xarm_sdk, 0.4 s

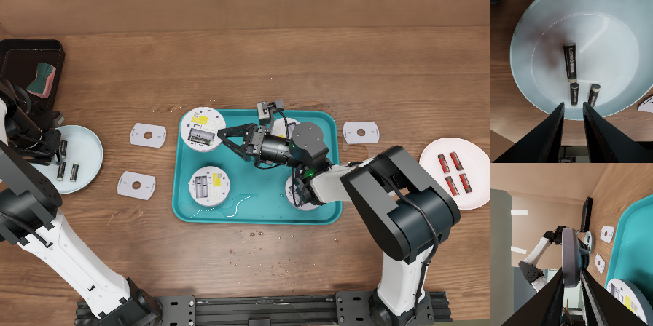R 355 80 150, 28 96 -2, 11 -5 -99, 23. L 345 496 52, -18 0 -98, -4 -100 0, 26. Camera 63 35 809, 33 0 -94, -3 -100 -1
right.set_servo_cartesian([354.6, 80.2, 149.7, -91.2, -6.7, -16.0])
right.set_gripper_position(210)
left.set_servo_cartesian([344.8, 495.9, 51.8, 179.8, 10.4, -2.1])
left.set_gripper_position(240)

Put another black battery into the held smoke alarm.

right.set_servo_cartesian([354.7, 80.4, 149.9, -91.2, -6.7, -16.0])
right.set_gripper_position(0)
left.set_servo_cartesian([349.6, 489.5, 35.8, 179.3, 10.2, -2.1])
left.set_gripper_position(246)
